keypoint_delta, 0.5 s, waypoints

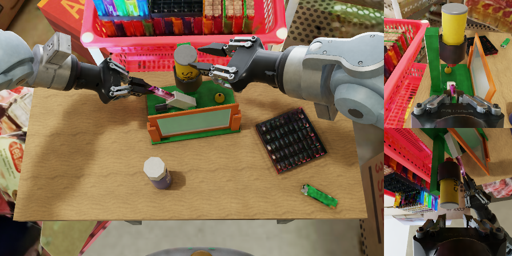R -13 565 335, -75 50 43, -50 -1 -87, 33. L -121 719 349, 76 64 10, 13 0 -99, 9. Camera 1364, -4 94 34, 100 4 0

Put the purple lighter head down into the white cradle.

R500500500502500504498500496 L505534501511483512513482493
